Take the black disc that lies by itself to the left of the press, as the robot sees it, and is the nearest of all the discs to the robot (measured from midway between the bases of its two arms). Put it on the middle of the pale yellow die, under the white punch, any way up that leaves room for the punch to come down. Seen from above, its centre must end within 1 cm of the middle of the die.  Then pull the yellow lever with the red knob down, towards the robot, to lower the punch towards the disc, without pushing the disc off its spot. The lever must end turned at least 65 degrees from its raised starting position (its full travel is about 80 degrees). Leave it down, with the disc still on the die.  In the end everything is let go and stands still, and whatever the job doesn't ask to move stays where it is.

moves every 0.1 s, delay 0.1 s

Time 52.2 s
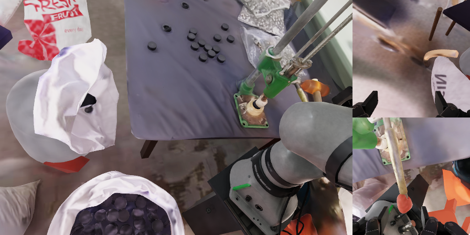C555 R652618342472596492595527487056e624533239 L353576226473589537581500558089e459525119

R501499499
hold
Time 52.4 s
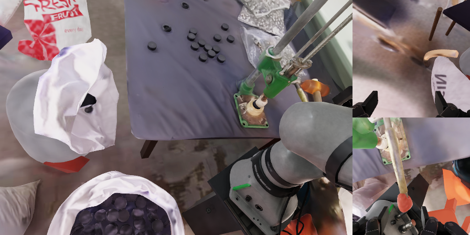C555 R652617342472596492595527487056e624533239 L353576226473589537581500558089e459525119

hold
hold
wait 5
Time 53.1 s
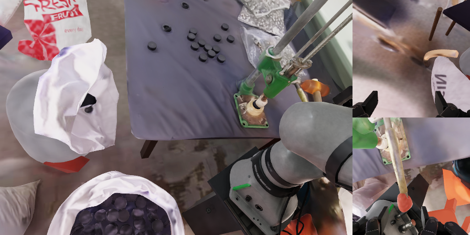C555 R652617342472596492595527487056e624533239 L353576226473589537581500558089e459525119

hold
hold
